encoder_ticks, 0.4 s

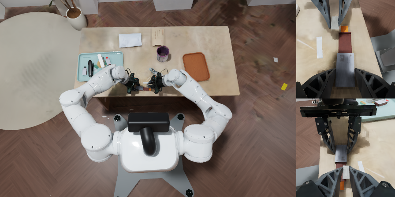R joints -54 -51 34 -90 20 27 47, 412 -4 55, 10 70 -71, 99 -15 -1, 10. L joints 28 -49 1 -78 -23 13 -53, 411 75 12, -7 -50 -86, -99 15 0, 30. Camera -39 -3 1189, 30 0 -95, -1 -100 -1
1435,1469,2431,1024,2271,2361,2580,10,2363,1495,2056,1155,1786,2190,1443,30

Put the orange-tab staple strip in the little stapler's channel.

1537,1453,2445,1202,2262,2353,2644,5,2364,1495,2057,1156,1787,2192,1443,20
